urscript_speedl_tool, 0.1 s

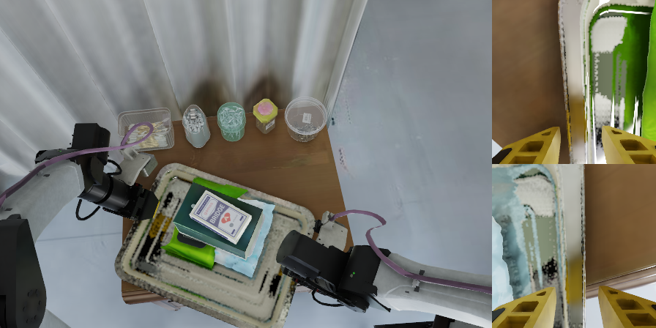R 92 819 148, -25 93 27, 88 33 -34, 33. L -225 818 270, 38 92 4, 87 -34 -35, 32. Camera 847, -2 91 41, 100 2 0

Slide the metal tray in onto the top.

speedl(in_tool([0.002, 0.007, -0.001, -0.04, -0.03, -0.03]), a=5) # right
rq_move(218) # right
speedl(in_tool([0.000, 0.000, 0.000, 0.00, 0.00, 0.00]), a=5) # left
rq_move(217) # left
